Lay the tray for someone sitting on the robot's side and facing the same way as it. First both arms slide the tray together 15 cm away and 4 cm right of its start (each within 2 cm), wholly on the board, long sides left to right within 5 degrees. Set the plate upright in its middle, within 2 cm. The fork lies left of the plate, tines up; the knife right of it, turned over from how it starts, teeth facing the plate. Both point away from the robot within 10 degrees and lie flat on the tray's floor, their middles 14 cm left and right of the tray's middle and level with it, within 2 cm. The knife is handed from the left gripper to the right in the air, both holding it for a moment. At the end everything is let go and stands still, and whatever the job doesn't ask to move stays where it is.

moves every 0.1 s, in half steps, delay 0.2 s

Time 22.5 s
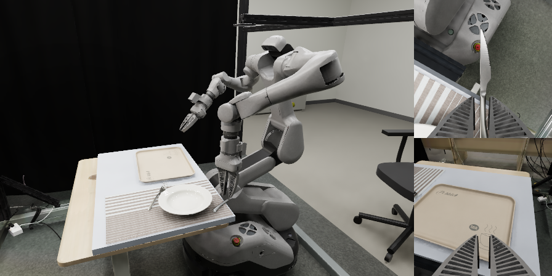C521 R465623607439567457443501582017e568580701 L521650480497600496577500437023e588514460

L501518498e474476507
L489504494
L495504496
L501508498
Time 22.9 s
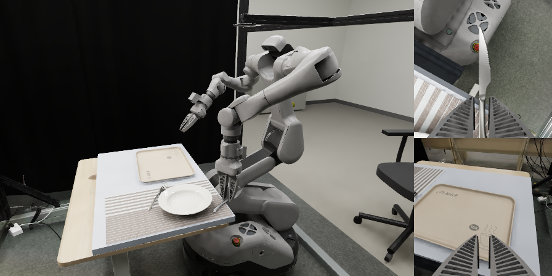C521 R465623607439567457443501582017e568580701 L521654480498600496577500436023e584513461

L503508499
L503506499
L503504499e495492502
L503504499e497492503
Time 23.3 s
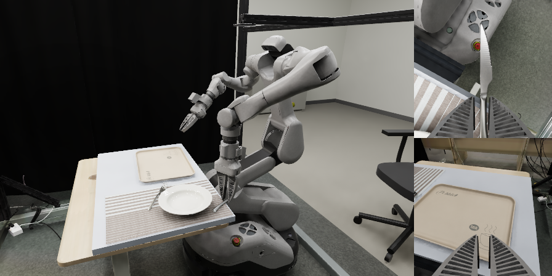C521 R465623607439567457443501582017e568580701 L520654479497600496577500436023e583512461

hold
hold
hold
hold
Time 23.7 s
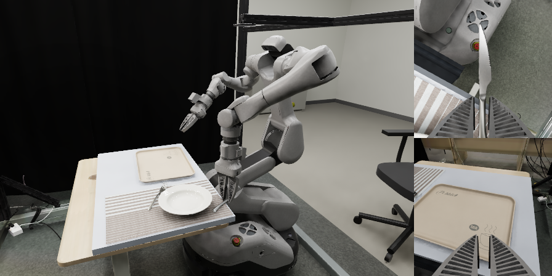C521 R465623607439567457443501582017e568580701 L521655479497600496577500436023e582512461

hold
L500504500
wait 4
L502500501502500501476
L502500501502500501476
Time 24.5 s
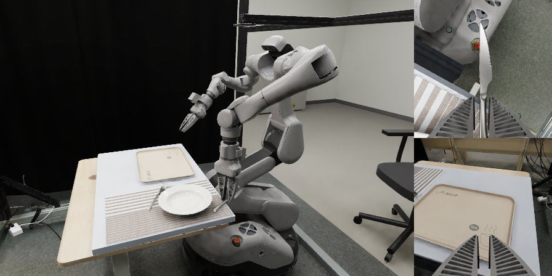C521 R465623607439567457443501582017e568580701 L520655479497600496577500436023e582512461

L504500501500502500488
L502500501500502500488
L502500501500502500488
hold
